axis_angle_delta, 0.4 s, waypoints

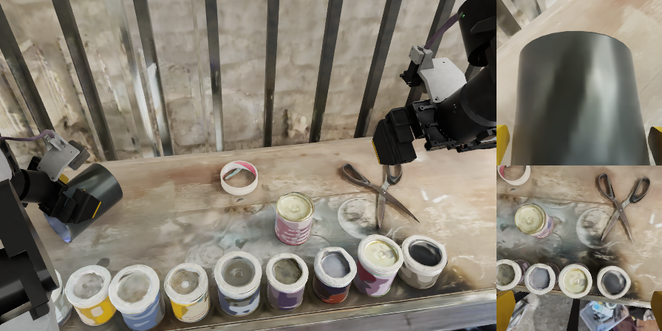R 271 -253 304, 47 1 -88, 0 -100 -2, 94. L 532 274 79, 44 -51 -74, -78 -62 -4, 94. Camera -73 84 679, 69 -18 -70, -26 -97 0

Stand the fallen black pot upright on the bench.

left position: -0.1 0.0 -0.3; rotation: 0.06 1.00 0.01 0.3; gripper: 9.0
